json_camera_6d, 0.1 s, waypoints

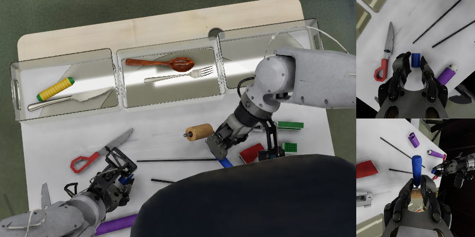R 93 76 1004, -47 68 55, -68 12 -72, 18. L -132 148 1066, 37 -30 88, 76 64 -10, 23. Camera 1117, 0 -16 -99
{"right": {"position": [0.093, 0.076, 1.004], "rotation": [0.561, 0.719, -0.410, -0.680, 0.117, -0.724], "gripper": 0.018}, "left": {"position": [-0.132, 0.148, 1.066], "rotation": [0.530, -0.707, -0.468, 0.763, 0.639, -0.101], "gripper": 0.023}}

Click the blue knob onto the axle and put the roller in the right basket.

{"right": {"position": [0.095, 0.071, 1.001], "rotation": [0.558, 0.754, -0.348, -0.711, 0.218, -0.669], "gripper": 0.000}, "left": {"position": [-0.117, 0.134, 1.035], "rotation": [0.505, -0.735, -0.452, 0.748, 0.634, -0.195], "gripper": 0.000}}
